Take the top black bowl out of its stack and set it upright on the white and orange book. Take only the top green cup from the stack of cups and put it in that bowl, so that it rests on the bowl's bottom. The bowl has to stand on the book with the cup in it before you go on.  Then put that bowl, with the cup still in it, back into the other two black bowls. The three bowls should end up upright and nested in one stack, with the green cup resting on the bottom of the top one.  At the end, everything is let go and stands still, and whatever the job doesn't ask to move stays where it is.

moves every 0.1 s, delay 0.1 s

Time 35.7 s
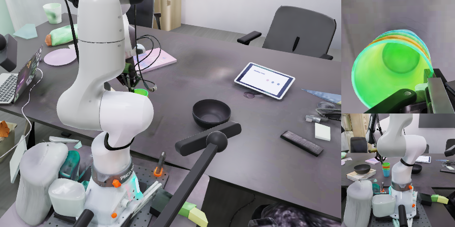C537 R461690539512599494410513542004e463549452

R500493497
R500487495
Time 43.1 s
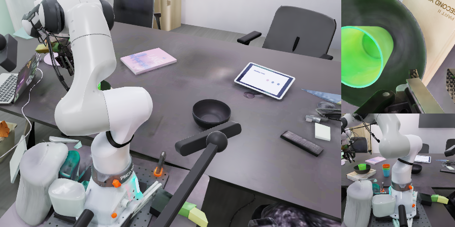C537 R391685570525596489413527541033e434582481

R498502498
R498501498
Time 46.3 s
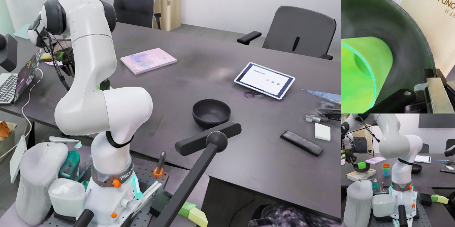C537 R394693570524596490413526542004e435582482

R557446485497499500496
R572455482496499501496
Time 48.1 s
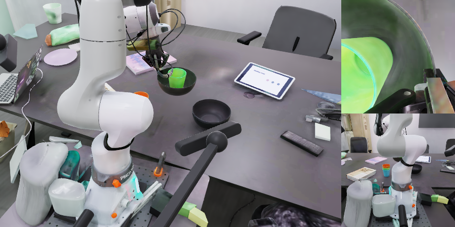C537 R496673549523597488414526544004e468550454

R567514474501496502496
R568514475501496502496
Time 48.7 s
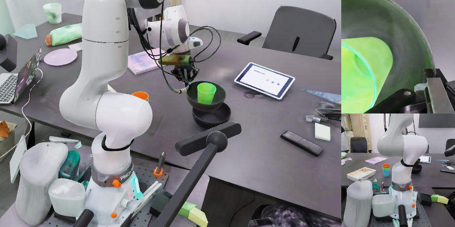C537 R526681535521597489414523545004e476550451

R517504505500496500496
R509501509500496500496
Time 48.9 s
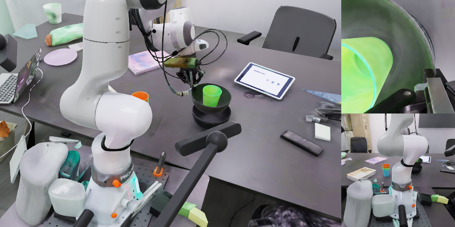C537 R530682533520597489414523545004e477550451

R505499511500496500496
R505498511500496500496
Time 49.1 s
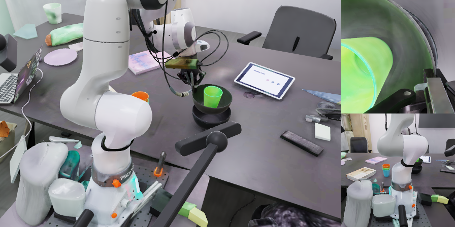C537 R531683532520597489414523545004e477551451

R505498511500496500496
R505498511500496500496
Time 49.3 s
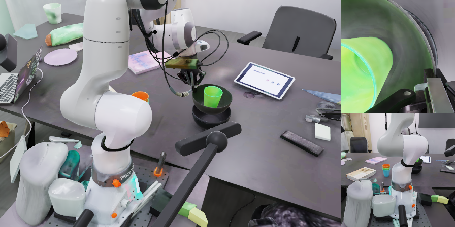C537 R531683533520597490413523544004e477551451

R505498510500497500496
R504499509
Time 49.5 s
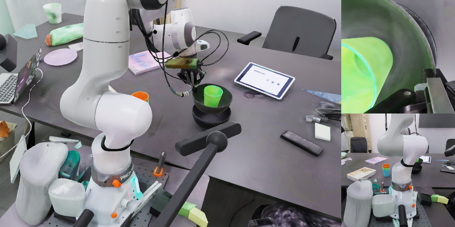C537 R531683533521597490413523543004e477551452

R503500507
R502501504
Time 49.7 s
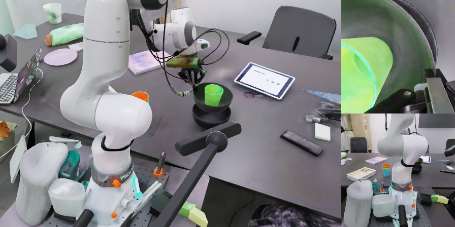C537 R531682535521597491412523542004e477551452

hold
hold
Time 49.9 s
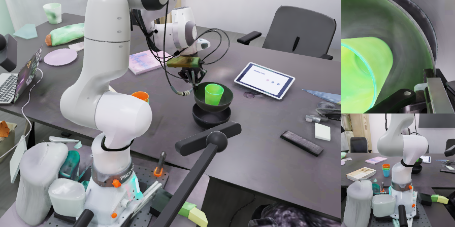C537 R532683536521597491412523542004e478551453

R499499498
R498498498
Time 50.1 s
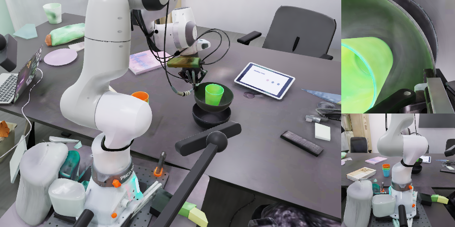C537 R532683536521597491412523542004e478552453

R498498498
R498498498
R499498497
R499498497
R499498498
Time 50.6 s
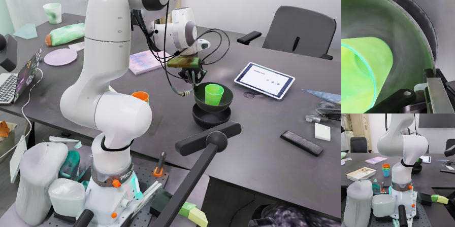C537 R532683536521597491412523541004e478552453

R499498498
R499498499
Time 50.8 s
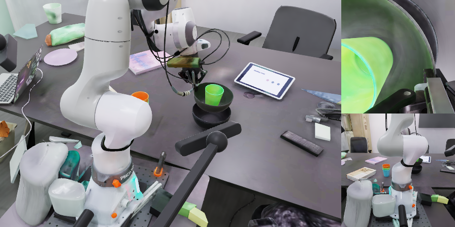C537 R532683535521597490412523541004e478552453

R499498499
R499504499
R499511500499500500496
R500525500
R501540501498500500496
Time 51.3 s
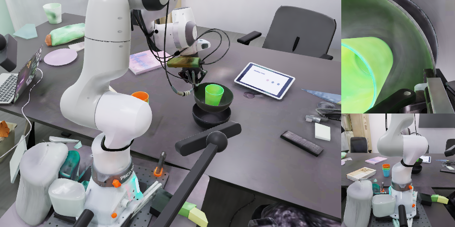C537 R532683535521597490412523541004e478552454

R502545502
R503545505
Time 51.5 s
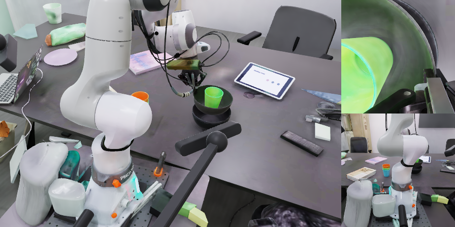C537 R531687534520597488412523541004e479553455

R505539508
R506533509
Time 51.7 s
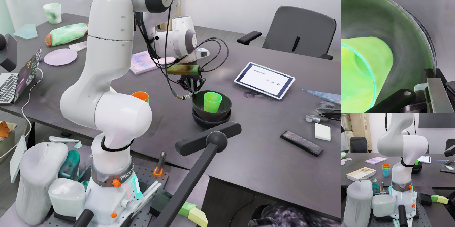C537 R531693533519597487411523540004e480555458

R507527509
R507523508502501498496
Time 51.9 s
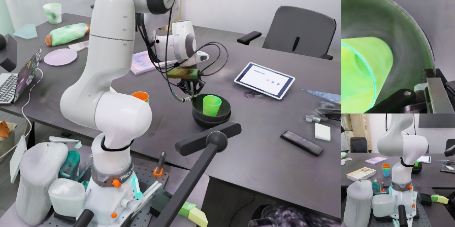C537 R531697534519597486411523540004e481557461

R507518506502501498496
R506514505502501498496
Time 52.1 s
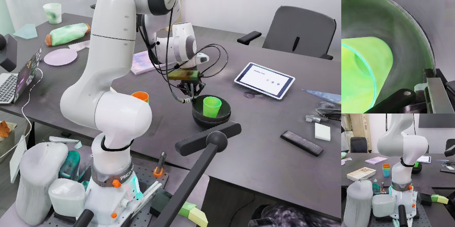C537 R531699534519597487411523540004e481558462

R505512505502501498496
R505510504502501498496
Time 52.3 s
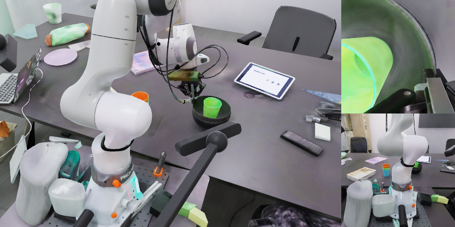C537 R531699534519597486411523540004e482559462

R504510504502501498496
R504509504
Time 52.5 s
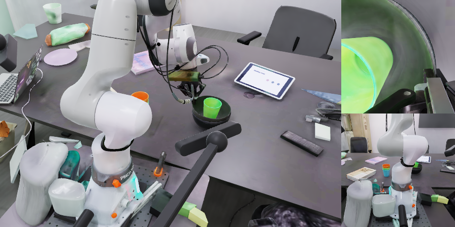C537 R531700535519597487411523540004e482559463

R504506503501501498524
R503503502501500499524
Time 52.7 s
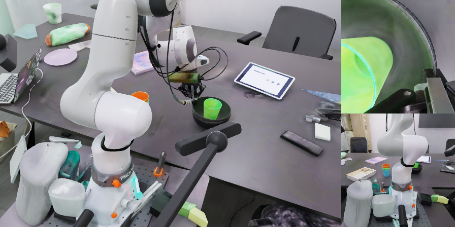C537 R532702535520597488412523541005e482560464

R501495502500500499522
R498489502500500500513
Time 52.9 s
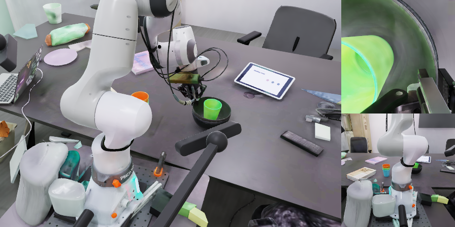C537 R532702536520597488412523541020e482560464

R494477502
R490465502
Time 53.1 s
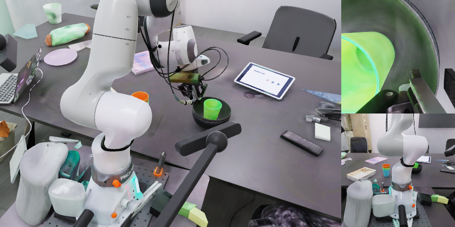C537 R533701537521597489412523541028e482560464

R485452500
R482443498
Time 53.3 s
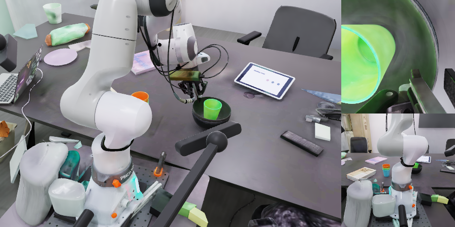C537 R533698538521597490412524541028e481559463

R479439497498500501540
R478440496498500502540
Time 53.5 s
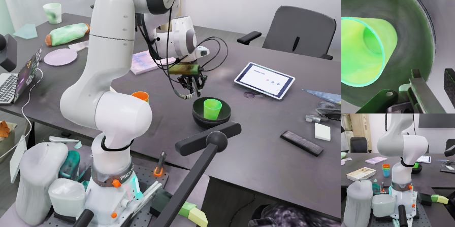C537 R533691540523597490412525541030e480556460

R479452494498501503540
R481464493497501503540
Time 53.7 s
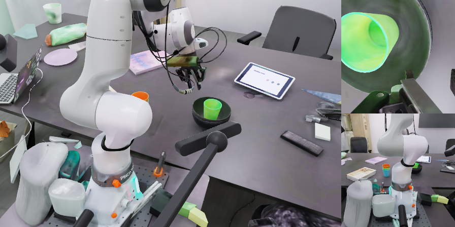C537 R531682541524597490412525541045e478553456

R483479492497501504540
R485490492497500504531
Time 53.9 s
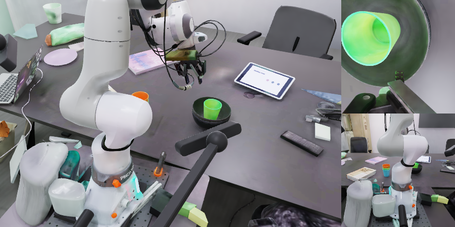C537 R530677541524597490413526541062e477552454

R486495492498500504522
R487497492498500504513
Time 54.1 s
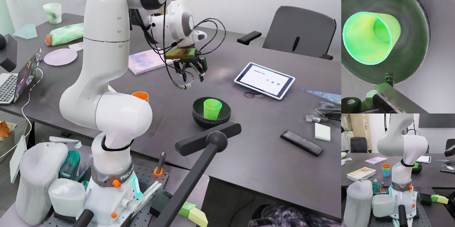C537 R530676541524597490413526541080e476551453

R487497492498500504500
R487497492498500504500
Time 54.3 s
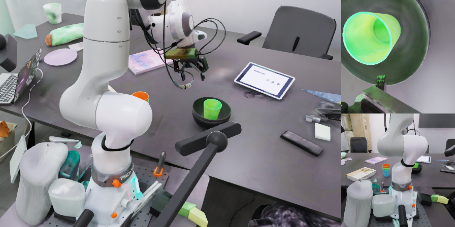C537 R530676541524597490413526541089e476551453

R488496493498500504500
R492496495
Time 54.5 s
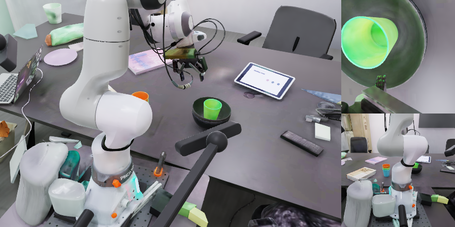C537 R528676540522597489413525542089e476551453

R495496496
R498498497
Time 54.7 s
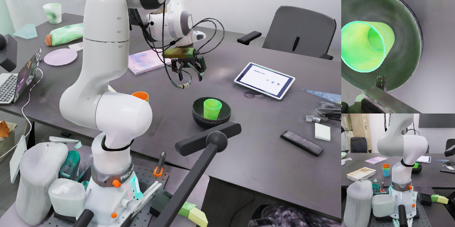C537 R527676540521597488412524542089e476551452

R499500498
R500501498
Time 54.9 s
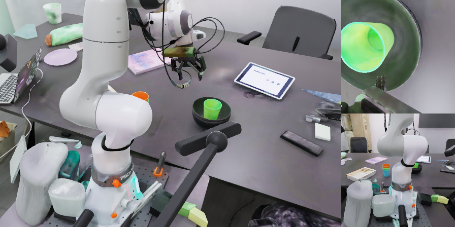C537 R527675539520597488412523541089e476550452

hold
hold
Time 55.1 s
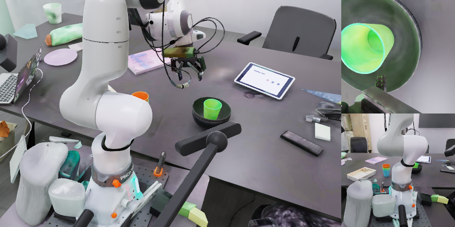C537 R526675539520597488412523541089e476550452

hold
hold
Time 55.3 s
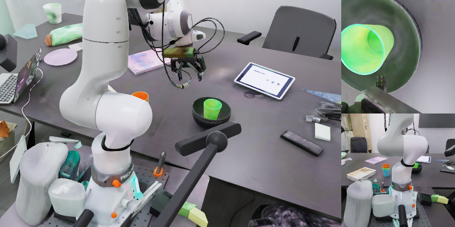C537 R526675539520597487412523541089e476550452

hold
hold
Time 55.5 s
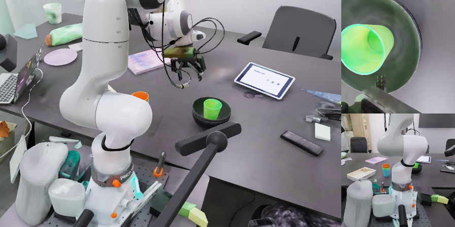C537 R526675539520597487412523541089e476550452

hold
hold
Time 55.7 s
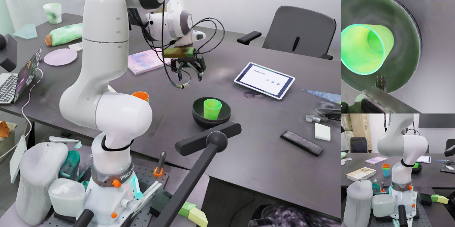C537 R526675539520597487412523541089e476550452

hold
hold
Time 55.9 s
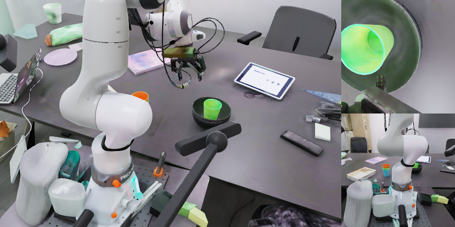C537 R526675539520597487412523541089e475550452

hold
hold
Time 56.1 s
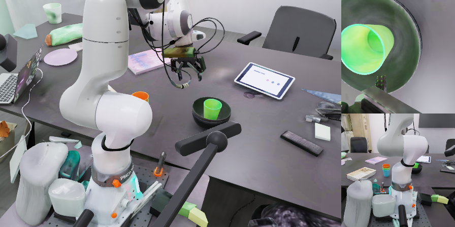C537 R526675539520597487412523541089e476550452

hold
hold
